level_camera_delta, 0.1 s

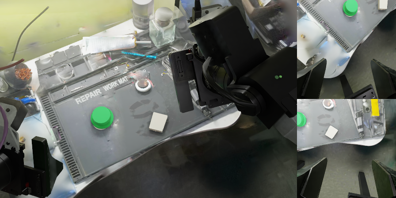R 105 590 272, -16 83 53, 96 1 27, 82. L -201 631 149, 35 68 64, 93 -21 -29, 82. Camera 806, 0 92 39, 100 0 0

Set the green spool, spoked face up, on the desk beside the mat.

R473514508505502501499 L518502503516513495499
